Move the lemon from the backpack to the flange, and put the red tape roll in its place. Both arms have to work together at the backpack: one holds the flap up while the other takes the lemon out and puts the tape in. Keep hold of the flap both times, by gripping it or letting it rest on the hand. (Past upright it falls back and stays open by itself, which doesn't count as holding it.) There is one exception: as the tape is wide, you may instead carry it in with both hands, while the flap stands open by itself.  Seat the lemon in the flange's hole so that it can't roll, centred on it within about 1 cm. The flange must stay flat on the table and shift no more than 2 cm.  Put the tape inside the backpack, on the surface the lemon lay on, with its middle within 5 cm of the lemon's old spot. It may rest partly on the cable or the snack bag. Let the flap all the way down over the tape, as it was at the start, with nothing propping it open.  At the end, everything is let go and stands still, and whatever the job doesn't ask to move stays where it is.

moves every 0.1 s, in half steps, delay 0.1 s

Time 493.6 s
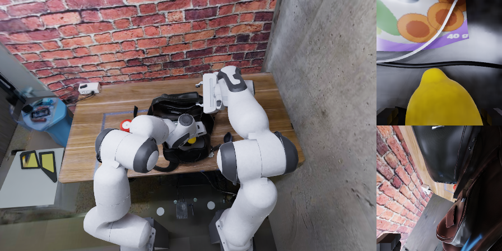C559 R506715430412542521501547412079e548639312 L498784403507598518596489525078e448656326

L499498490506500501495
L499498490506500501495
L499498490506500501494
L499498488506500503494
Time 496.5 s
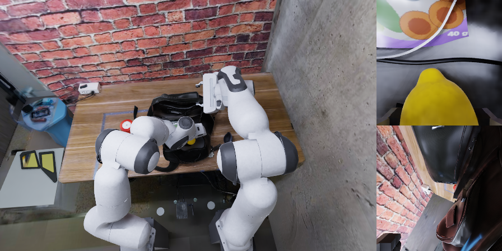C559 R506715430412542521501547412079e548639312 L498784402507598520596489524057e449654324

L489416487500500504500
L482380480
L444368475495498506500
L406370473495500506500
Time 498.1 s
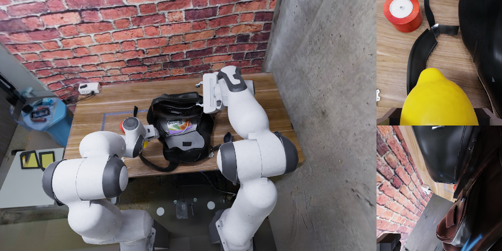C559 R506715430412542521501547412079e548639312 L429767386497598517596498528058e430638297

L399558414
L412552425
L430542446
L444538461500504502500
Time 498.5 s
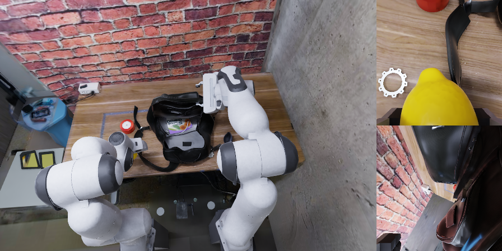C559 R506715430412542521501547412079e548639312 L413776371497598517596498528058e426638296

L462530481
L475524493
L485520504
L491516507
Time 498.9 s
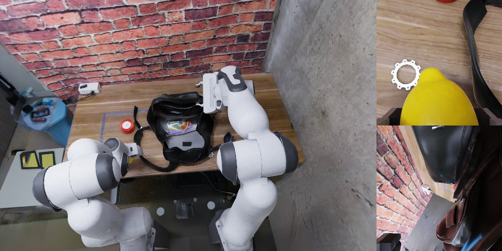C559 R506715430412542521501547412079e548639312 L409778367496598517596499529058e425638297

L493516509500506500500
L493514509500506500500
L493514509500506500500
L493514509
L493514509
L491514509
L491514507
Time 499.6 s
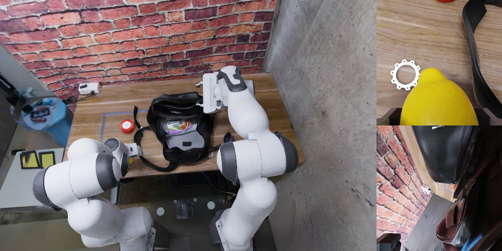C559 R506715430412542521501547412079e548639312 L409778367496598517596499528058e425638297

L493512507
L495508509
L495506509
L495504511
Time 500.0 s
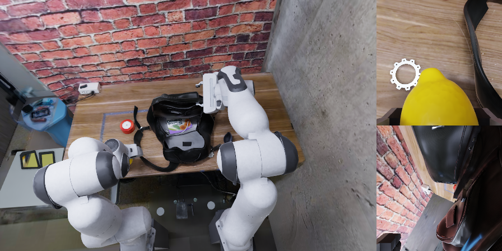C559 R506715430412542521501547412079e548639312 L409779367496598517596499527058e424639299

L495504511
L495504511
L495504511
L495504511
L495504509
L497504508
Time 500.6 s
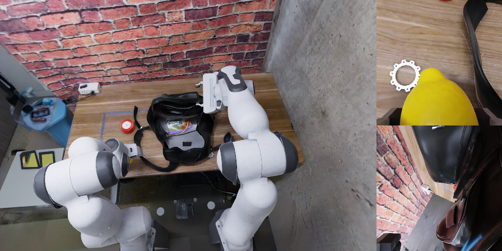C559 R506715430412542521501547412079e548639312 L408779368496598517596499527058e424639299

L498502504
hold
hold
hold
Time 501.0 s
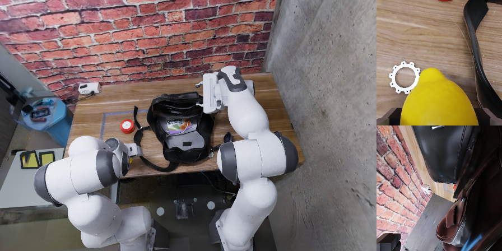C559 R506715430412542521501547412079e548639312 L408780368496598517596499526058e424639300

hold
L481506504500500500490
L465512508
L429528518
L402542525
L400560527
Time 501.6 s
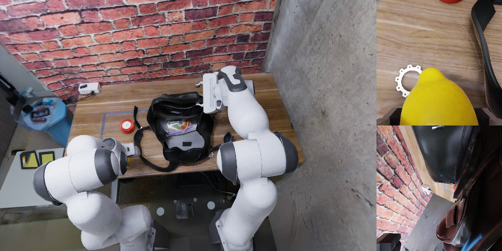C559 R506715430412542521501547412079e548639312 L401781370496598518597499526057e420641303

L410574526
L447576522
L480574518
L500558514
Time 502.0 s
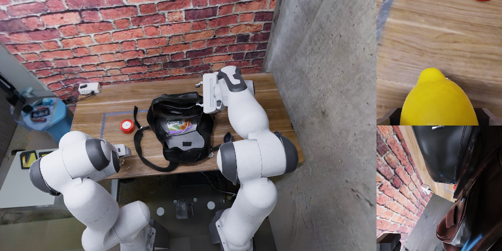C559 R506715430412542521501547412079e548639312 L389791372496598517596499527057e411647312

L505542509
L503522506
L503508506
L501498506502502502514
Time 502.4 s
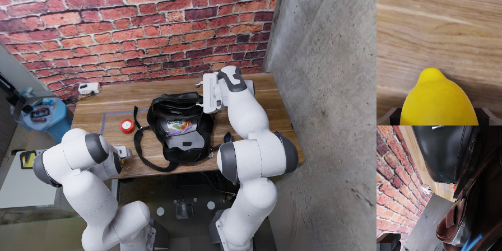C559 R506715430412542521501547412079e548639312 L389797372497598517596498527057e408651318

L502496504500502502509
L504496504500502502506
L504496502
L504496502
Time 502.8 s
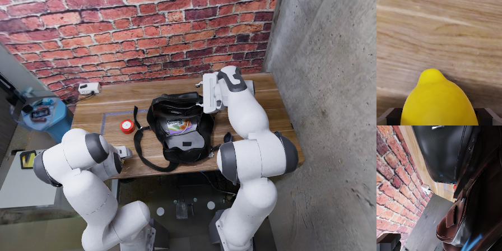C559 R506715430412542521501547412079e548639312 L389796373497598518596498527062e408651318

L504496502
L504496502
L504496502
L502496502500502502515
L500496502500502502515
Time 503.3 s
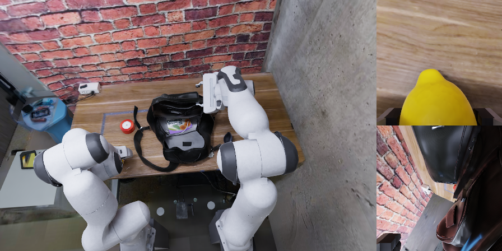C559 R506715430412542521501547412079e548639312 L390796373497598518596498527070e408651319

L498496500500500502508
hold
L498498498
hold
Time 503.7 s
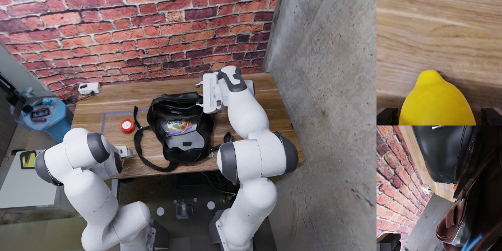C559 R506715430412542521501547412079e548639312 L390796373496598517597499526077e409651319

hold
hold
hold
hold
hold
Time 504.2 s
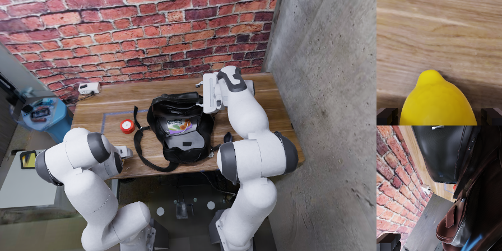C559 R506715430412542521501547412079e548639312 L389796373496598517597499526077e409651319

hold
hold
hold
hold
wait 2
